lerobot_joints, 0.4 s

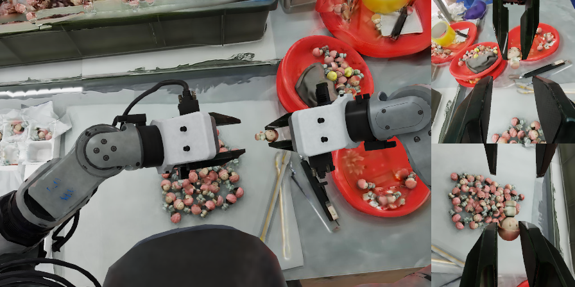R joints -32 -73 -8 -29 35 29 73, 242 -110 201, 19 74 -64, 95 2 30, 16. L joints -72 49 -31 -29 -54 50 -36, 242 -54 217, 7 -91 -40, -97 3 -25, 33. Camera 98 -4 675, 29 -5 -95, -17 -99 0
{"right_j1.pos": -32.3, "right_j2.pos": -72.8, "right_j3.pos": -7.6, "right_j4.pos": -29.2, "right_j5.pos": 35.0, "right_j6.pos": 28.6, "right_j7.pos": 73.4, "right_grip.pos": 20, "left_j1.pos": -71.9, "left_j2.pos": 48.8, "left_j3.pos": -30.9, "left_j4.pos": -29.0, "left_j5.pos": -54.4, "left_j6.pos": 50.0, "left_j7.pos": -35.5, "left_grip.pos": 41}

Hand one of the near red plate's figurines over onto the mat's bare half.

{"right_j1.pos": -32.8, "right_j2.pos": -72.5, "right_j3.pos": -7.4, "right_j4.pos": -28.6, "right_j5.pos": 35.5, "right_j6.pos": 28.6, "right_j7.pos": 73.5, "right_grip.pos": 0, "left_j1.pos": -72.2, "left_j2.pos": 47.5, "left_j3.pos": -31.7, "left_j4.pos": -28.8, "left_j5.pos": -54.1, "left_j6.pos": 50.3, "left_j7.pos": -34.4, "left_grip.pos": 32}
